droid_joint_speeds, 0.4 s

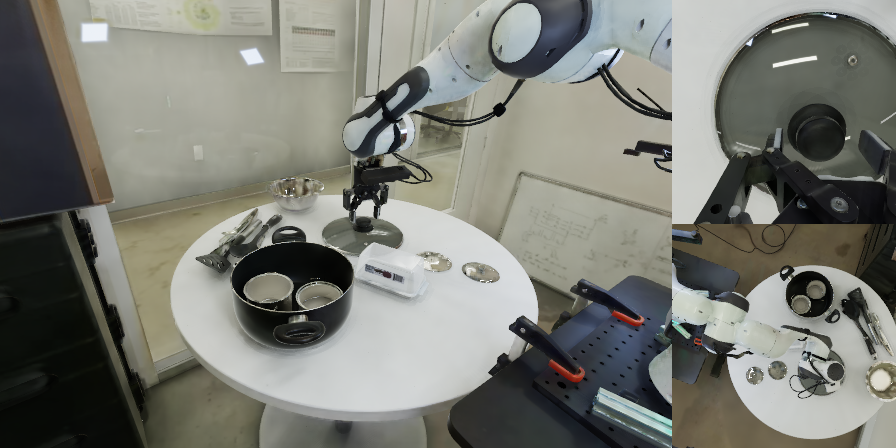R joints -5 66 3 -66 -5 130 8, 744 -37 60, -2 1 -100, 15 99 0, 73. Camera 33 553 502, 74 -51 -45, -55 -83 3

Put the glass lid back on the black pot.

[0.00, 0.07, 0.00, 0.06, 0.00, 0.01, 0.00, 0.17]
